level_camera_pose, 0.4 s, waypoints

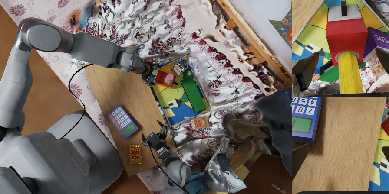R 2 1203 -90, -36 73 58, 75 -14 65, 100. L 45 1243 167, 50 86 -13, 34 -5 94, 81. Camera 1390, -1 100 5, 100 1 0
R501801228464573558575486565100 L511811292550586487534495594081

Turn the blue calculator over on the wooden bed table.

R479802220452562562579499562100 L511811292550586487534494594082
